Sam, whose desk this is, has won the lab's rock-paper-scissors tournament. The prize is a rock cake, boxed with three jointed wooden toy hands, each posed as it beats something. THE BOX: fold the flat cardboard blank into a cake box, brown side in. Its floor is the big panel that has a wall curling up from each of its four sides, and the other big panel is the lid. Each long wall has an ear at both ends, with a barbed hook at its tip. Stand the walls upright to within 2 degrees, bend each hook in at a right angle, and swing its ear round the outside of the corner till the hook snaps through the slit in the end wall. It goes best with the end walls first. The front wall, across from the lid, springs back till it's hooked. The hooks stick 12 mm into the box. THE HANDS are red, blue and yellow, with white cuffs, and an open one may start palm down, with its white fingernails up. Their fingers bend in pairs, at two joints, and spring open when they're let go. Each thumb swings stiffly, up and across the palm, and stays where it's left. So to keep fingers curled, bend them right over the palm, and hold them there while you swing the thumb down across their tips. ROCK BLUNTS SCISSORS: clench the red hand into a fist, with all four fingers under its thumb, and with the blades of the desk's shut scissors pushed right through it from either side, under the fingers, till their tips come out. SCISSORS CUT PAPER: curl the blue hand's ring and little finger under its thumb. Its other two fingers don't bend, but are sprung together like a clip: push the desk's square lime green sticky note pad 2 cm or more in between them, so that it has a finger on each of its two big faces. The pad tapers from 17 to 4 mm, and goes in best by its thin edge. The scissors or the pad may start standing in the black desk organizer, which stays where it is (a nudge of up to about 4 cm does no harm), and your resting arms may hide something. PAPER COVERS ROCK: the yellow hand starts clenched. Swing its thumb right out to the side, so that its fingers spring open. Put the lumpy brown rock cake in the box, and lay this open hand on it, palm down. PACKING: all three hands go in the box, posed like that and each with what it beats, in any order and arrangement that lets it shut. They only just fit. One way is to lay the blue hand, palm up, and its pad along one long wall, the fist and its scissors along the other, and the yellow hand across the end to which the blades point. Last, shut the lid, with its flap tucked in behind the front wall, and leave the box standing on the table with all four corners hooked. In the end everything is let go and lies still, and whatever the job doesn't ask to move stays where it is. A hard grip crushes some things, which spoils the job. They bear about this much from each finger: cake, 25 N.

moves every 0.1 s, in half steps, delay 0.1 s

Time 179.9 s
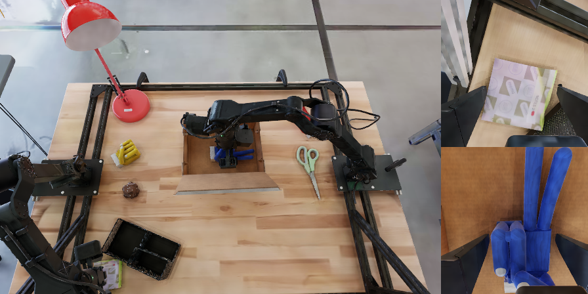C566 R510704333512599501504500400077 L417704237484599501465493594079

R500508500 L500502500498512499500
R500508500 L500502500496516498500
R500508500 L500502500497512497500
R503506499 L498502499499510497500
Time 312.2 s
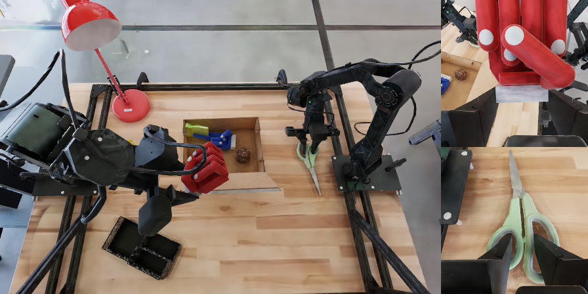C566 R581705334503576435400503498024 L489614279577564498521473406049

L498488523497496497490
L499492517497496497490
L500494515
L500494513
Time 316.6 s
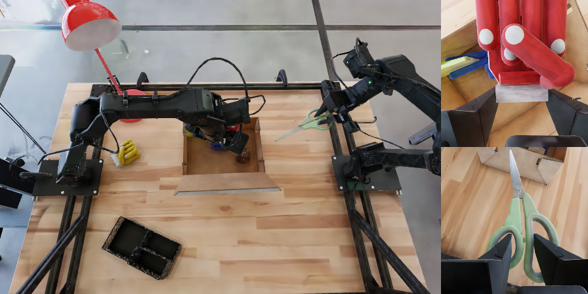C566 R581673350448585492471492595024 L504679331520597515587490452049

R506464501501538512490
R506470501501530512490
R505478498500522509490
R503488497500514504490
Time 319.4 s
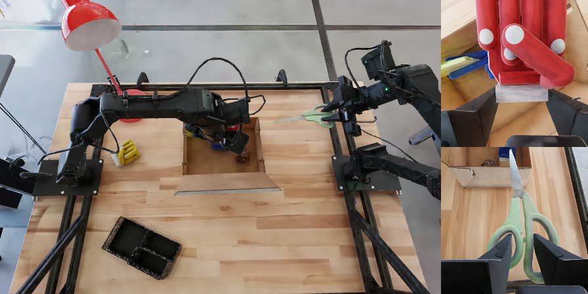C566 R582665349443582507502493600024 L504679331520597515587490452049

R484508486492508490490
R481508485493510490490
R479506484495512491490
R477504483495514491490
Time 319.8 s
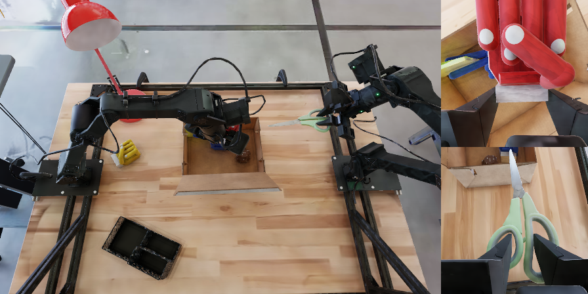C566 R578668345450587506508498600024 L504679331520597515587490452049

R475504482497514492490
R473502481498516495490
R472500479499516497490
R472498479500516500490
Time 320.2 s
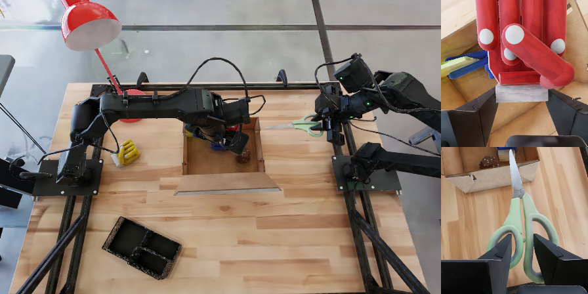C566 R573668341456589509517499598024 L504679331520597515587490452049

R471496478501516503490
R471494476500518504490
R474492475499516506490
R476492476500516509490
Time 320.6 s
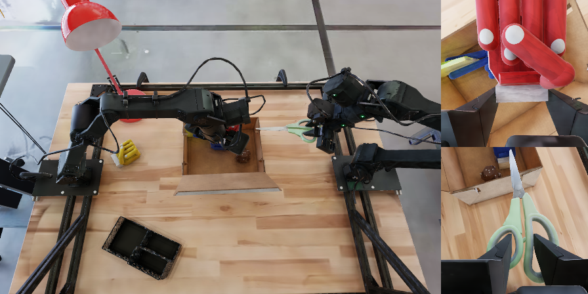C566 R567668337456589514528499596024 L504679331520597515587490452049

R478492477499514511490
R480492477499512511490
R482492481498510508490
R486492483498508508490
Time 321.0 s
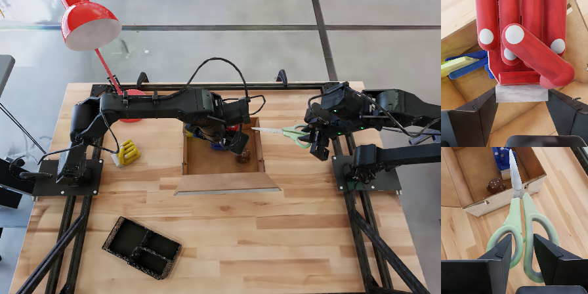C566 R563666332452586517536501593024 L504679331520597515587490452049

R490494489499508506490
R494496493
hold
hold
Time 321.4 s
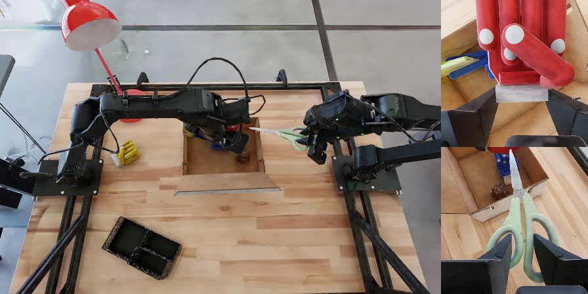C566 R561666330450584519540503592024 L504679331520597515587490452049

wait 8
R494506499
R489508499499500502490
R487510499
R489508499499502502490
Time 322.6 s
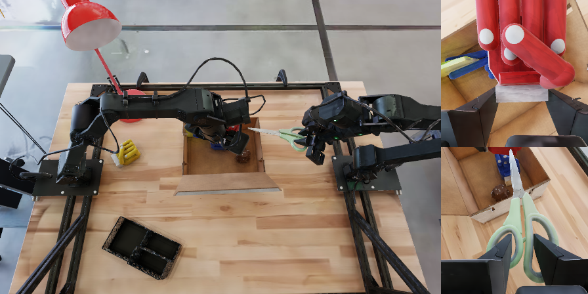C566 R560666329449584519540503592024 L504679331520597515587490452049

R489506499
R489504499
R491504500
R491504500
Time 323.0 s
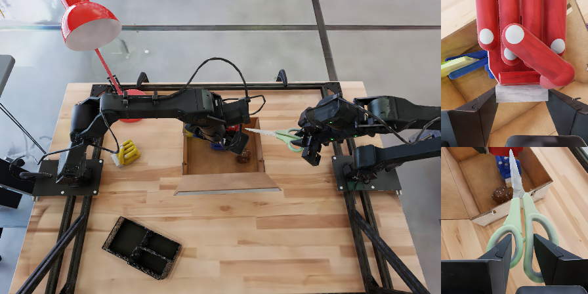C566 R558667329449584519540504591024 L504679331520597515587490452049

R490504502
R491502500
R491502500
R491500500
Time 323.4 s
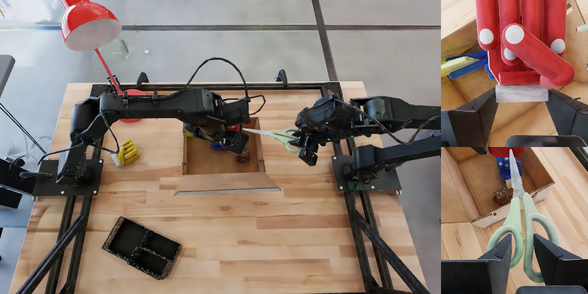C566 R556668329449584519541504591024 L504679331520597515587490452049

R490500502
R490500502
R490500502
R490500502
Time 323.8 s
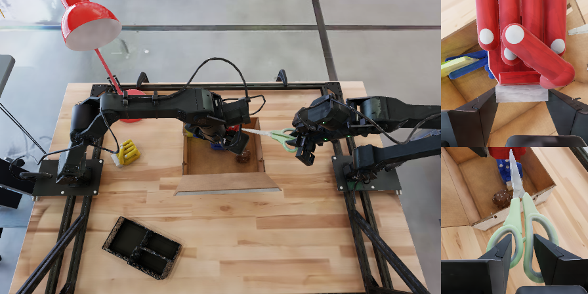C566 R555668330449584519541504591024 L504679331520597515587490452049

R492500503
hold
hold
hold
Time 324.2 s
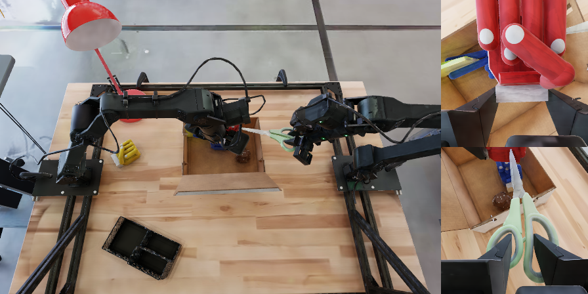C566 R553668330449584520541503591024 L504679331520597515587490452049

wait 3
R488500501
R478502505
R479502503
R478502505
R473502505
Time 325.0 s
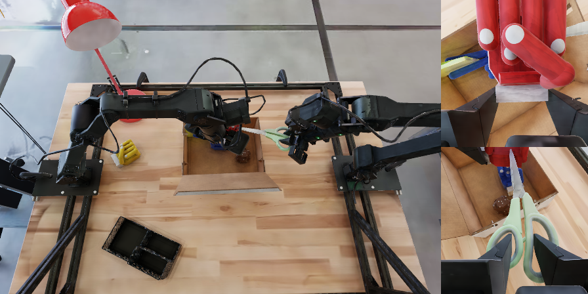C566 R550669331449584520541504591024 L504679331520597515587490452049

R471502506
R479502503
R479502503
R475502506
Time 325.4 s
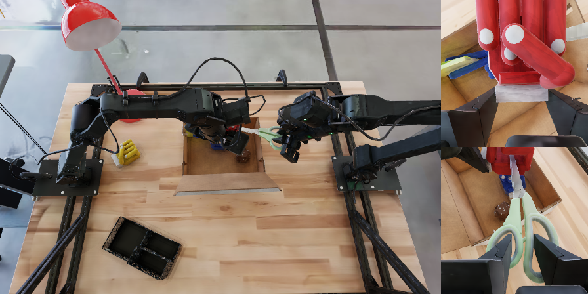C566 R545669332449584520541504591024 L504679331520597515587490452049

R471502506
R473502505
R475502506
R473500505
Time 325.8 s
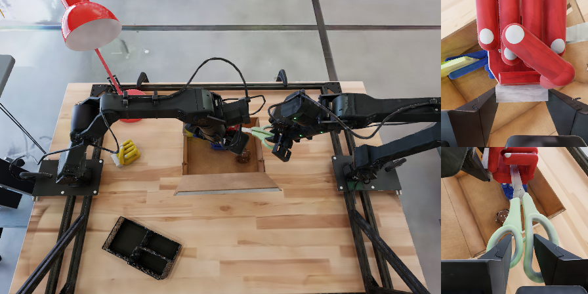C566 R539670333449584520541503591024 L504679331520597515587490452049

R476502504
R476502504
R483502503
R485502504
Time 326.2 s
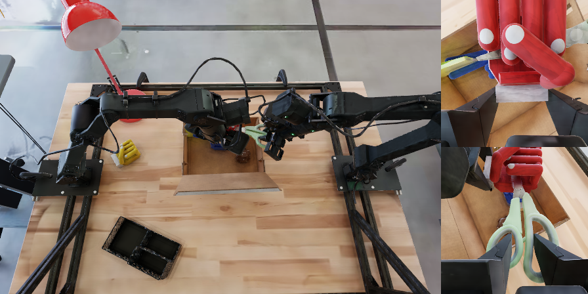C566 R535670334449584520541504591024 L504679331520597515587490452049

R486500502
R483500503
R485500504
R488502503
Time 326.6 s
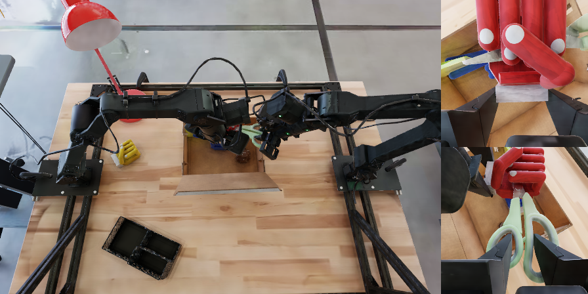C566 R532670335449584520541503591024 L504679331520597515587490452049

R488500501
R488502501
R490502502
R490502502
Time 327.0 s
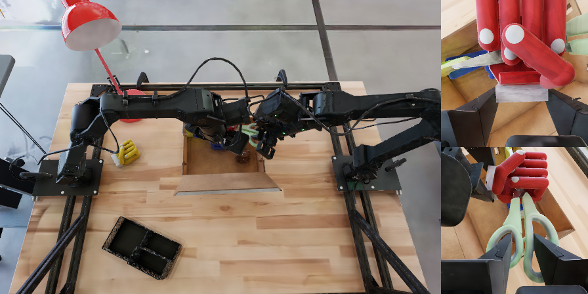C566 R529671335449584520541503591024 L504679331520597515587490452049

R492500503
R490500502
R493500501
R493500501
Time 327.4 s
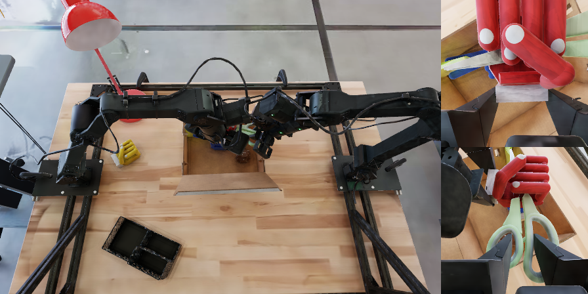C566 R528671336449584520541503591024 L504679331520597515587490452049

R493500501
R490500502
R492502503
R492502503
